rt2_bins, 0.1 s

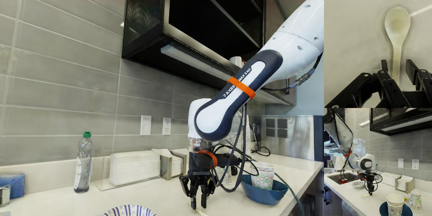R 555 72 26, -2 0 -100, 40 92 -1, 30. Camera 235 532 289, 76 -65 8, -65 -75 7

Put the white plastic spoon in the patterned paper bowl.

0 128 128 127 128 128 128 163
